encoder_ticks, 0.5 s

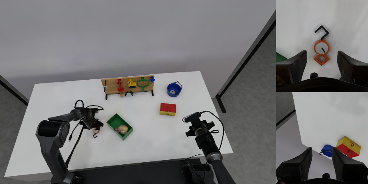R joints -9 55 -22 -28 28 -3, 223 -364 215, 59 -27 -76, -16 89 -44, 39. L joints -13 116 -58 3 36 -4, 319 241 56, 0 0 -100, 16 99 0, 56. Camera -89 -33 1042, 56 -3 -83, -8 -100 -2
1943,2674,1801,1734,2369,2017,39,1905,3369,1385,2081,2463,1999,56

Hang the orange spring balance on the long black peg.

1943,2674,1801,1734,2369,2017,40,1904,3400,1392,2086,2425,1991,56
